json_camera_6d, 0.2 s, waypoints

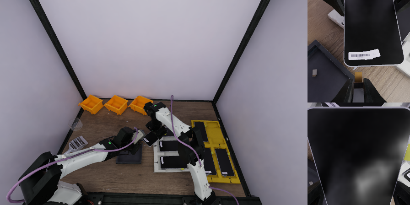R 13 203 849, -1 69 72, 68 53 -50, 76. L -83 245 803, 52 16 84, 66 54 -52, 11. Camera 859, 1 -69 -73
{"right": {"position": [0.013, 0.203, 0.849], "rotation": [0.730, -0.485, 0.481, 0.683, 0.533, -0.499], "gripper": 0.076}, "left": {"position": [-0.083, 0.245, 0.803], "rotation": [0.537, -0.825, -0.174, 0.664, 0.541, -0.517], "gripper": 0.011}}

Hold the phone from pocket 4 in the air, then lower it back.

{"right": {"position": [0.013, 0.203, 0.849], "rotation": [0.731, -0.485, 0.480, 0.682, 0.534, -0.499], "gripper": 0.035}, "left": {"position": [-0.079, 0.243, 0.805], "rotation": [0.536, -0.831, -0.148, 0.679, 0.529, -0.509], "gripper": 0.000}}
